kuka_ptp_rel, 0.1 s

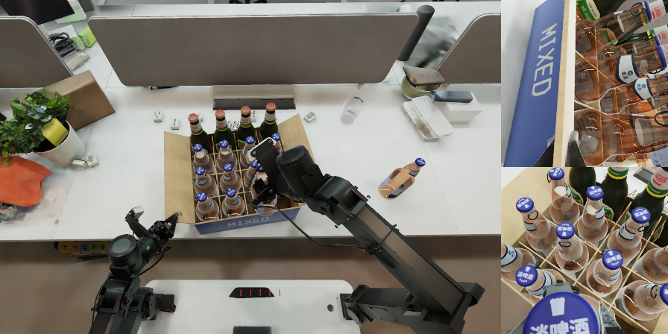R joints 44 83 90 -49 0 0, 296 -25 300, 53 50 -69, 69 -73 0, 40. L joints -6 19 14 -15 17 -55, 234 226 154, 84 -40 -37, 9 -56 82, 4. Camera -8 2 896, 48 0 -87, 0 -100 0

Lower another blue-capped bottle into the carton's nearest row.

R: PTP_REL {A1 -0.10, A2 -0.74, A3 -2.64, A4 2.26, A5 -0.12, A6 -0.01}
R: GRIP(0.0)
L: GRIP(0.0)
